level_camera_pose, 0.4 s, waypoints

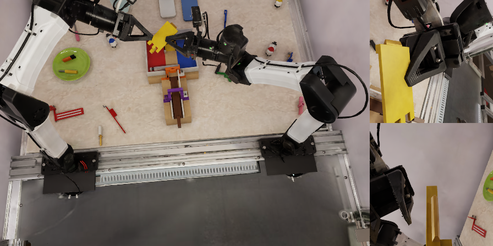R -47 638 443, -97 -8 23, 1 94 34, 4. L -109 590 424, 88 47 -10, 31 -72 -62, 40. Camera 912, 0 96 28, 100 0 0
R488659361403492523501594534004 L473647356588547490531428438040

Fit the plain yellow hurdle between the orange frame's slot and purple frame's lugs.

R493653347402481504485585551000 L472638349591537483522420444040
